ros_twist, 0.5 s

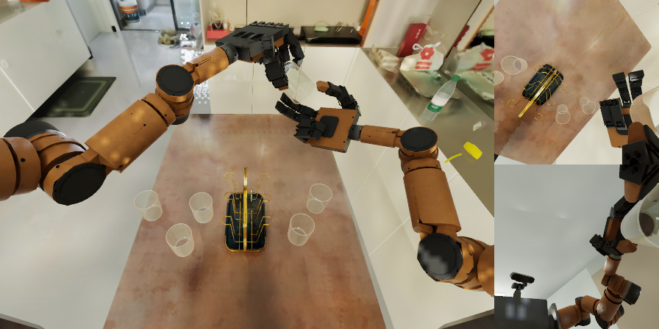R 710 -179 424, -1 60 80, -7 -80 60, 106, tips -92 -59 160, -143 -171 150, -120 -193 146, -37 -90 42, -19 -109 36. L 715 -108 474, -12 -44 -89, 98 -18 -4, 45, tips -94 68 154, -121 144 143, -79 143 150, -37 91 43, -18 109 35. Base. Head 0 49. Camera 99 3 799, 67 -2 -74, -1 -100 2

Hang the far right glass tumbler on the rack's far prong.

right_twist: {linear: {x: 0.002, y: -0.113, z: -0.094}, angular: {x: 0.00, y: 0.02, z: -0.03}}
right_gripper: {position: 0.105}
right_thumb: {thumb_x: 0.000, thumb_y: 0.000, thumb_z: 0.000}
right_index: {index_x: 0.000, index_y: 0.000, index_z: 0.000}
right_middle: {middle_x: 0.000, middle_y: 0.000, middle_z: 0.000}
right_ring: {ring_x: 0.000, ring_y: 0.000, ring_z: 0.000}
right_little: {little_x: 0.000, little_y: 0.000, little_z: 0.000}
left_twist: {linear: {x: 0.000, y: 0.000, z: 0.000}, angular: {x: 0.00, y: 0.00, z: 0.00}}
left_gripper: {position: 0.040}
left_thumb: {thumb_x: 0.000, thumb_y: 0.000, thumb_z: 0.000}
left_index: {index_x: 0.000, index_y: 0.000, index_z: 0.000}
left_middle: {middle_x: 0.000, middle_y: 0.000, middle_z: 0.000}
left_ring: {ring_x: 0.000, ring_y: 0.000, ring_z: 0.000}
left_little: {little_x: 0.000, little_y: 0.000, little_z: 0.000}
cmd_vel: {linear: {x: 0.000, y: 0.000}, angular: {z: -0.008}}
head: {pan: 0.00, tilt: 0.00}
